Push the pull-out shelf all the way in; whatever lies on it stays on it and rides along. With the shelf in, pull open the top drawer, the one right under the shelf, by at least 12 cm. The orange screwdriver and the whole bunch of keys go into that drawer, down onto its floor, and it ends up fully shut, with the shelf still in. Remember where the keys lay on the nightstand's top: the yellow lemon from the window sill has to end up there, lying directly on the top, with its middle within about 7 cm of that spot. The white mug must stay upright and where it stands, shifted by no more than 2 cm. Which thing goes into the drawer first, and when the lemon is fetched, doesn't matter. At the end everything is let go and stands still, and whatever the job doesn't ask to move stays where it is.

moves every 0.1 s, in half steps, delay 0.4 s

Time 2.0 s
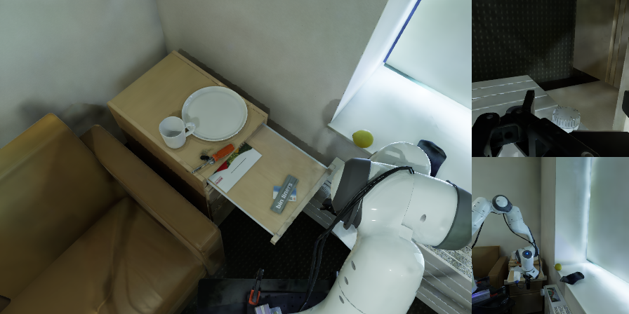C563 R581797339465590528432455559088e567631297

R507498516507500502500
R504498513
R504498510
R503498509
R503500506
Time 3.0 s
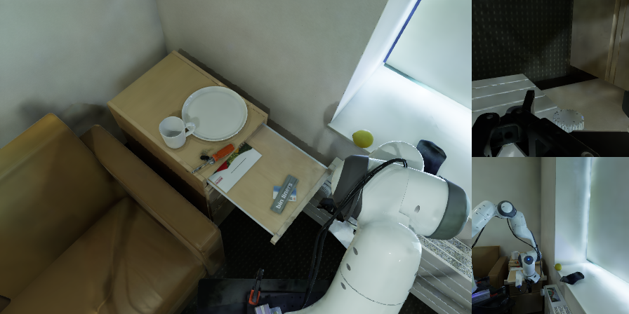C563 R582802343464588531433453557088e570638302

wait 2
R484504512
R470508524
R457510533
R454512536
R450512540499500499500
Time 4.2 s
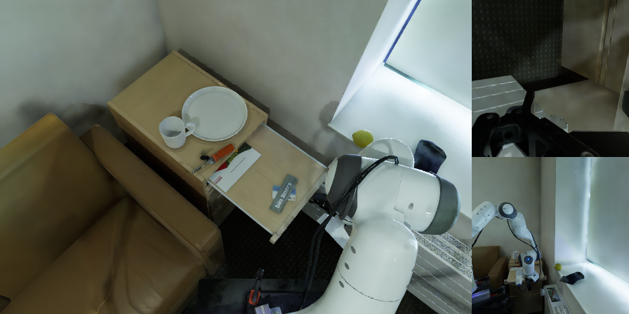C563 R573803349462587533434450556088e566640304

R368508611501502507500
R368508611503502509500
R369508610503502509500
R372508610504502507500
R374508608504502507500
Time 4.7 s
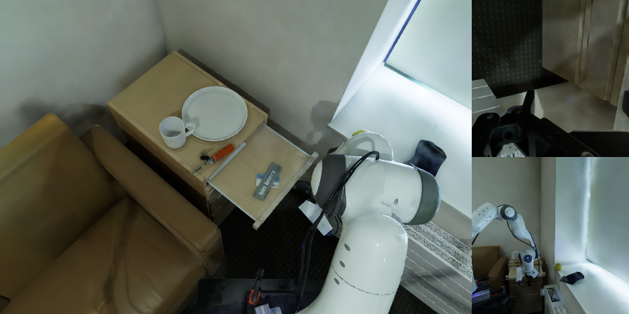C563 R555804365459584536436445554088e560643308

R374508608504502507500
R384508601504502507500
R392508593504502507500
R412506576
R431506561
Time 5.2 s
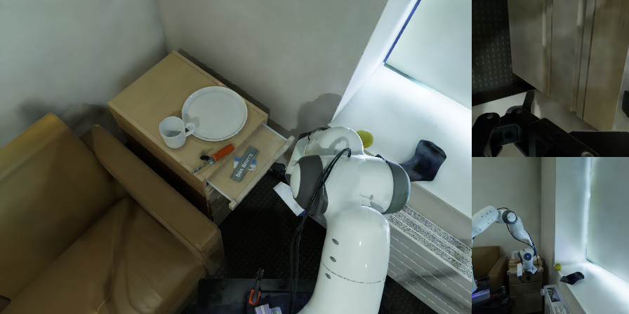C563 R533804383454580539439440552088e552650312

R451506544
R464504532
R476504524
R480504519499502499500
R481504518
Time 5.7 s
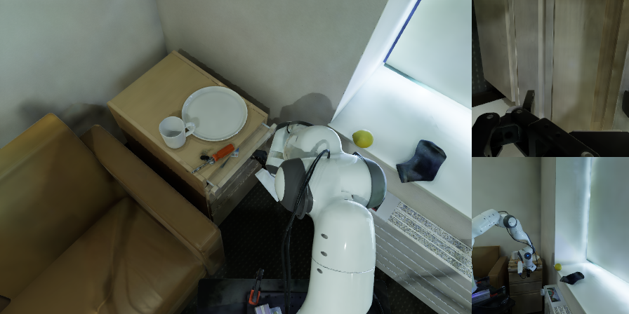C563 R519804396451576541442436550088e546656315

R480504519
R477502519
R477502519
R474502519
R474502519
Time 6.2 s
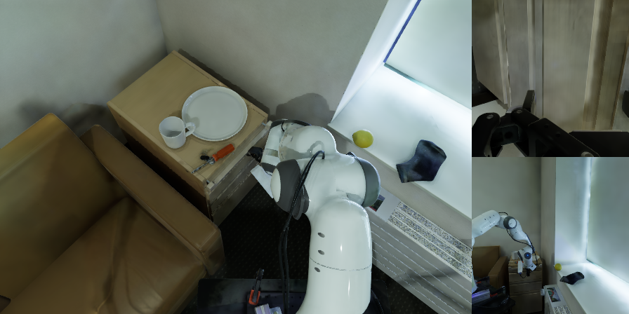C563 R516805398450576542442435549088e545658316

R476502518
R476500518
R477500517
R477500517
R477500517
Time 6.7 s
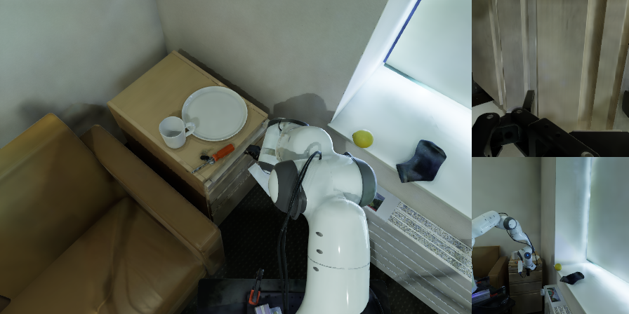C563 R514805400450576543443435549088e544660316

R477500517
R477498517
R476498515
R476498515
R476498515
R490504504500500503500
R503510492503500506500
R513520482508500511500
R522528473511498514500
R520540478515498519500
R510548485519498523500
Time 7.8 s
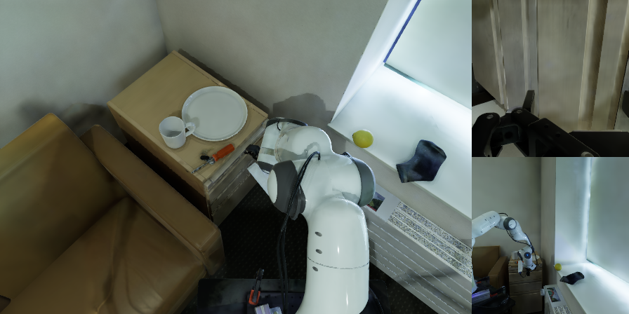C563 R514805401451576543443435550088e544661316

R494552497519498523500
R483556505518498522500
R476548515514498514500
R471538522508498509500
R476522518504500504500
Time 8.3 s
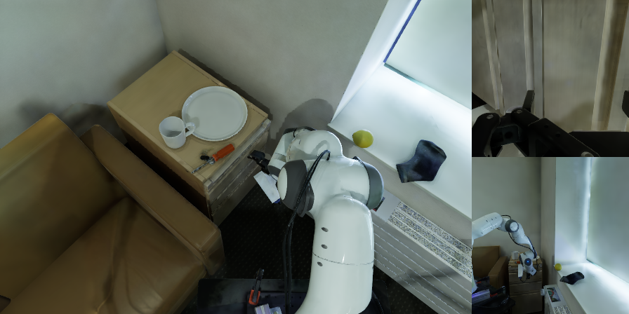C563 R516812398442565550452424543088e550666317

R483510514
R489504508
R493502501
R493502498
R493504496
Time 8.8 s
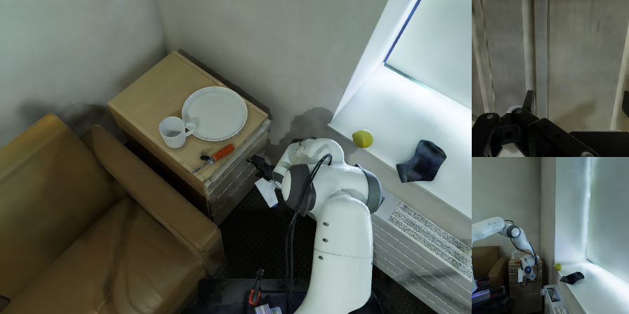C563 R513818400438557553457418538088e553675319

R493504496
R494504497
R496502499
hold
hold
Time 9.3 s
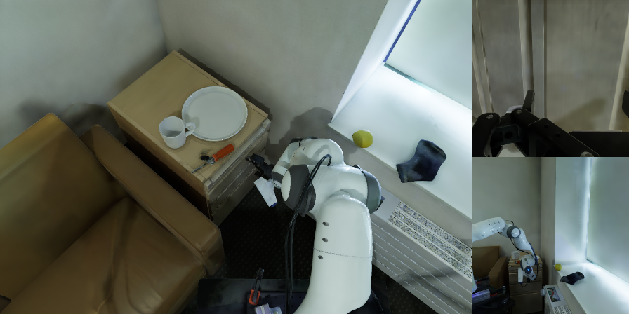C563 R513818401438557554457418538088e552676319

R504502501
R504502499
R504502499
R504502499
hold
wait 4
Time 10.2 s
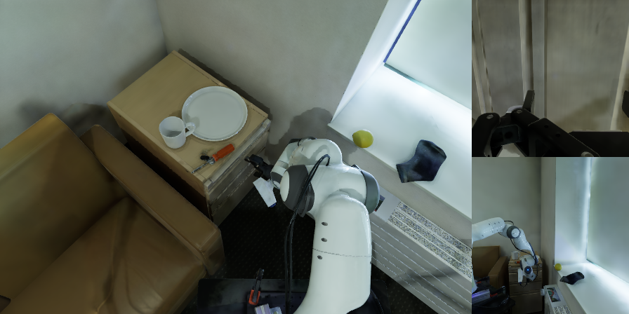C563 R512819401438557553457418538088e552676319

R493502504
R487504507
R483506511
R480508514
R483508514
R486510514
R490508513
R491506514
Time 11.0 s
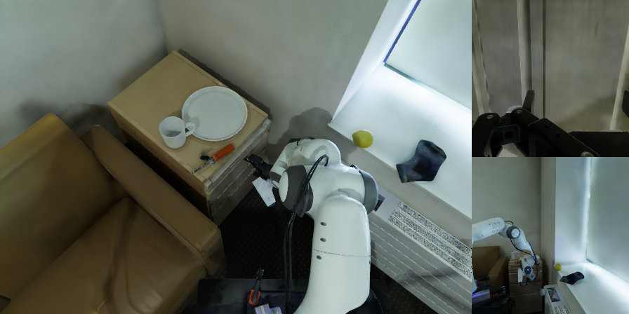C563 R511819402437557553457418537088e551677319

R490504515
R488504514
R488502514
R488502514
R487504515
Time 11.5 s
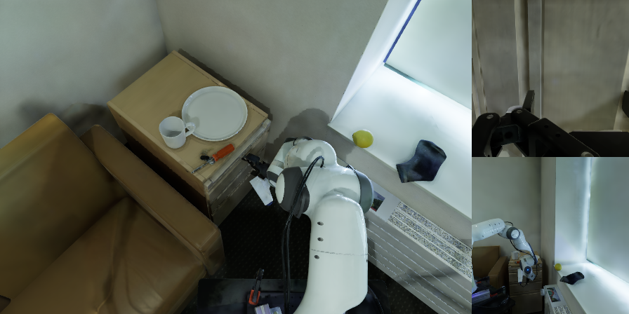C563 R509820403438557553456418537088e550679319

R487506515
R490516513
R493524510
R500534503
R507544496
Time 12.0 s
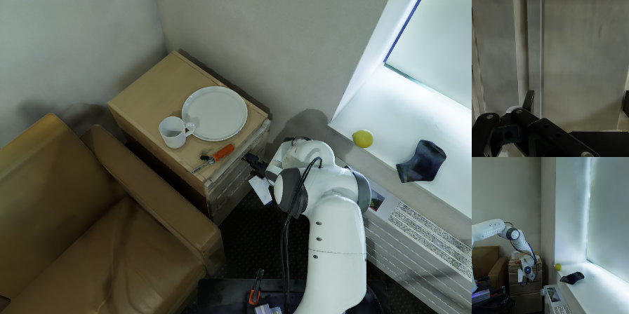C563 R508821404438557553456418537089e549680319

R519552488
R527562479
R543560467
R557560456
R585560432496500493500
R609560411494500491500
R631558390493502490500
R648558377490502487500
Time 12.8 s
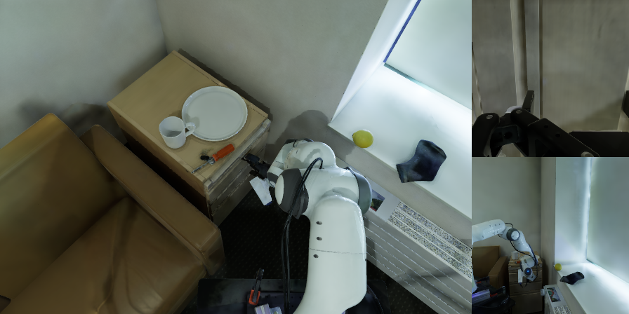C563 R508821404435554554460416535089e551681319

R656558368488502484500
R658558367486502486500
R658556367485502484500
R655556370485502484500
R649556372488502484500
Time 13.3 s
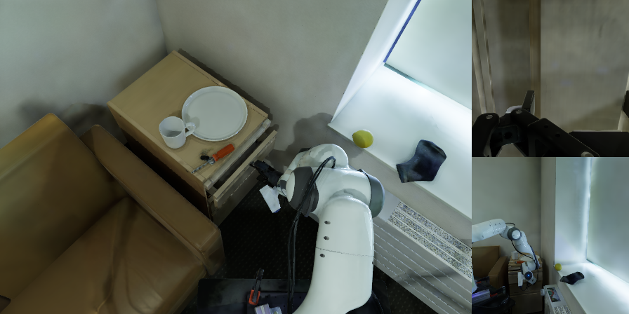C563 R519821394434550556462413532089e558678318

R643556378488502484500
R629556392488502484500
R616556401486502486500
R596556418486502486500
R582556432486502486500
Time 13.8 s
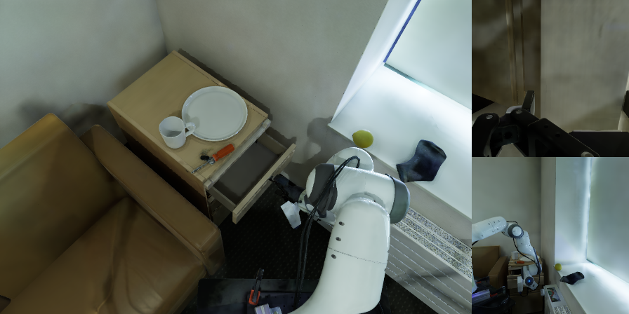C563 R538821378434550556462413532089e568674316

R565556446488502484500
R553556454488502484500
R547556460488502484500
R544556463489502486500
R544556463489502486500
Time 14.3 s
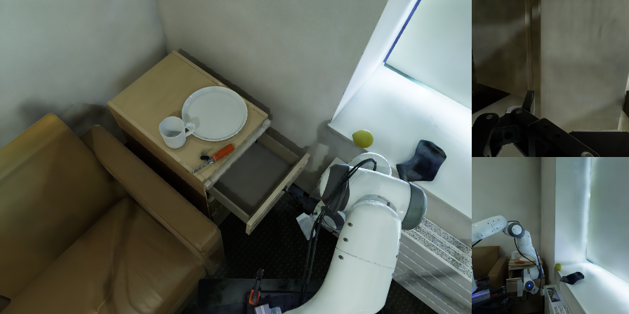C563 R548822370434550556462414533089e574672314

R544556463489502486500
R544556463489502486500
R544556463489502486500
R537538469489502486500
R529522475489502486500
R524506479489502486500
R520490483489502486500
R527478476487502487500
R534466469490502490500
R542440460489504491500
R542416454487502490500
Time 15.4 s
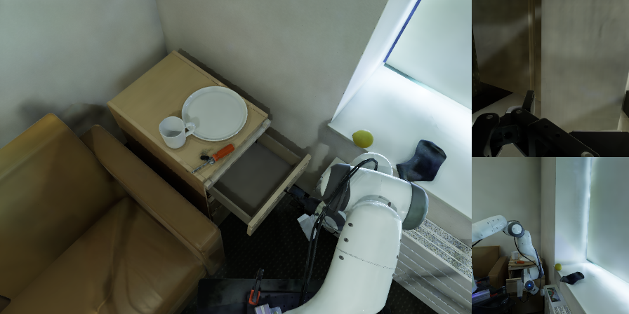C563 R549821369435553555460415534088e574670314

R525390454482502490500
R508370453473502490500
R471358459459504492500
R441352462449506494500
R413344465439508495500
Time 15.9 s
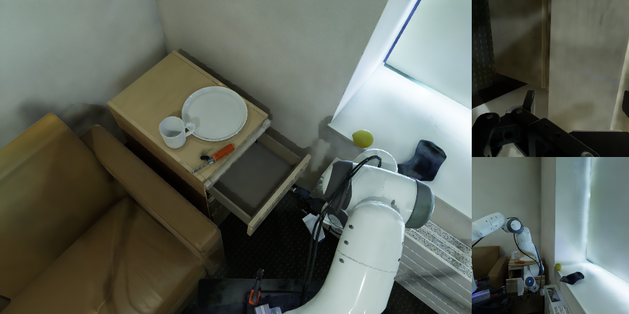C563 R557816366441560553454420539088e571661312

R421374468449506496500
R420378466449506496500
R444406465459506498500
R438406471456508495500
R451424475466508494500
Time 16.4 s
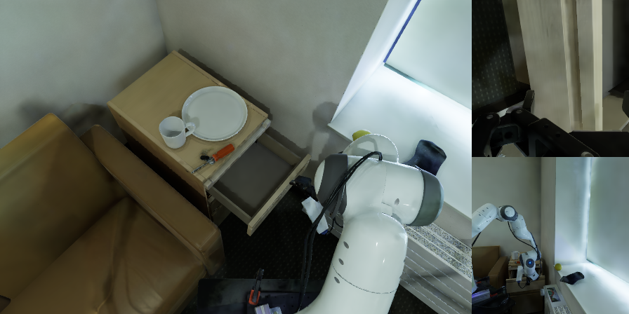C563 R550795365445575537453436561088e561640305

R437416483462508489500
R447428482469506491500
R421426502468504481474
R399424522469502474474
R376434547475496463476
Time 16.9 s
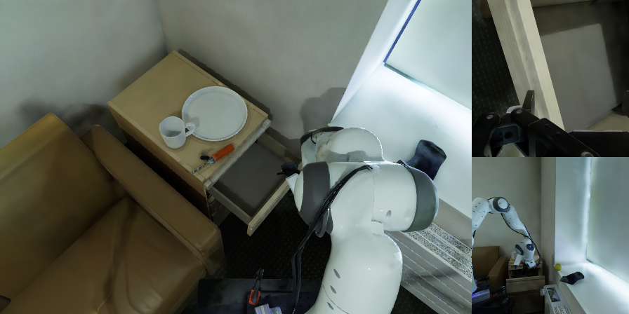C563 R539781365449583520455454576088e549627297

R359446573485494456487
R357462588494492453500
R364478595495490452500
R384492596497490453500
R398504593496490456500
